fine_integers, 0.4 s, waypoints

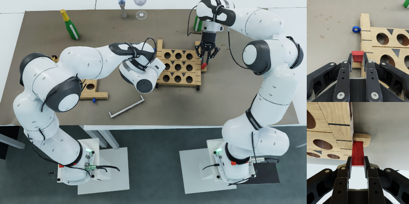R 469 -288 65, -70 10 -70, -6 -99 -8, 26. L 470 -4 56, 74 -10 -67, -8 -99 7, 25. Camera -228 -16 1160, 39 1 -92, -1 -100 -2
46853,-28767,6457,-28118,427,11624,2572,46970,-374,5552,27812,-609,12384,2540

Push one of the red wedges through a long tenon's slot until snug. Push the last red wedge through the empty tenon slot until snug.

47053,-28769,4857,-27973,636,12380,7,46373,31,2952,28230,-589,11885,7
